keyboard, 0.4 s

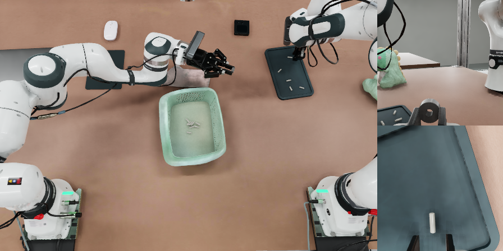R 481 1011 714, 4 100 -1, 17 0 99, 30. L 158 888 561, 92 0 -40, -40 0 -92, 21. Camera 1035, 0 94 35, 100 1 0

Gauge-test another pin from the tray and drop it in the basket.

R> d1 f8 s1 L> x21
